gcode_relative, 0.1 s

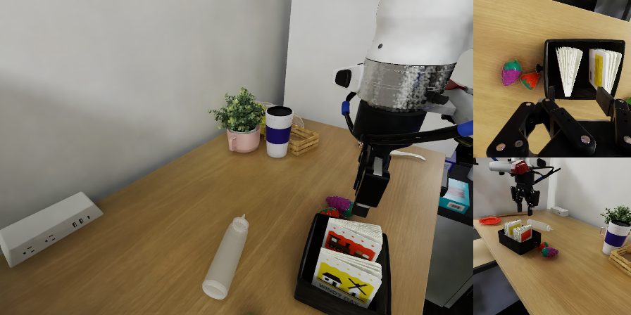R 506 174 172, -1 1 -100, -21 98 1, 62. Camera 482 518 443, 54 -64 -54, -78 -62 -3

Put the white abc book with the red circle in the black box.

G91 G1 X0.2 Y-0.1 Z0.5 A0.0 B0.0 C0.0 S62.2
